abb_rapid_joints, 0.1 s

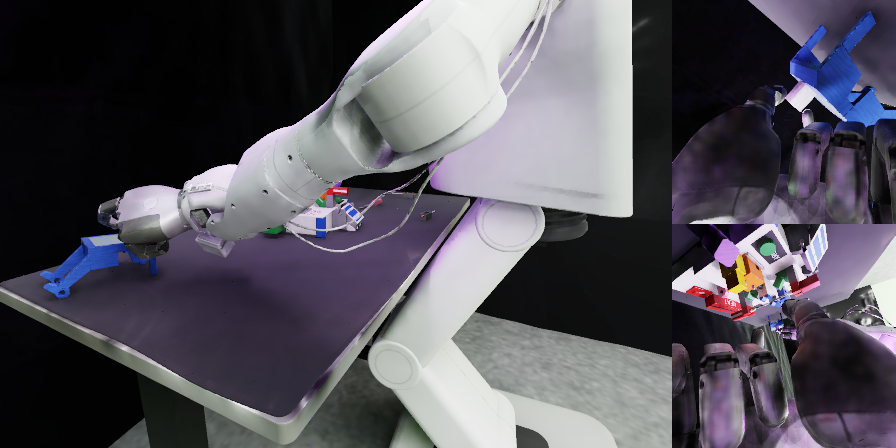R joints 58 -60 21 101 -106 1 12, 443 -114 176, 2 57 -82, -90 -35 -26, 36, tips -41 -72 200, -38 -116 199, -18 -75 99, 1 -78 90, 19 -87 80. L joints 26 -54 51 75 -75 -41 -17, 552 444 89, 83 -24 -50, 31 95 7, 33, tips -45 75 198, -43 117 198, -17 75 101, 3 76 93, 21 82 84. Camera -30 775 243, 47 -85 -26, -88 -48 0
T_ROB_R: MoveAbsJ [58.0,-60.4,20.6,100.6,-105.7,0.5,12.3], vmax, fine, tool0;
T_ROB_R: g_MoveTo 36.3;
T_ROB_R: Set_thumb [-40.6,-72.0,200.3];
T_ROB_R: Set_index [-37.7,-116.1,199.0];
T_ROB_R: Set_middle [-17.5,-74.6,98.9];
T_ROB_R: Set_ring [1.1,-78.3,90.5];
T_ROB_R: Set_little [19.4,-86.6,80.0];
T_ROB_L: MoveAbsJ [26.0,-54.5,50.7,74.6,-75.1,-41.0,-17.4], vmax, fine, tool0;
T_ROB_L: g_MoveTo 33.5;
T_ROB_L: Set_thumb [-45.2,74.8,197.7];
T_ROB_L: Set_index [-43.3,117.1,198.2];
T_ROB_L: Set_middle [-16.6,74.8,100.8];
T_ROB_L: Set_ring [2.7,75.8,92.7];
T_ROB_L: Set_little [20.6,82.5,84.2];

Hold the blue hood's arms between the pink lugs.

T_ROB_R: g_MoveTo 38.1;
T_ROB_R: Set_index [-37.4,-115.2,198.8];
T_ROB_L: MoveAbsJ [26.3,-53.7,50.5,73.6,-75.2,-40.8,-16.7], vmax, fine, tool0;
T_ROB_L: g_MoveTo 35.8;
T_ROB_L: Set_thumb [-44.9,75.6,197.4];
T_ROB_L: Set_index [-43.2,117.0,198.2];
T_ROB_L: Set_ring [2.8,75.7,92.8];
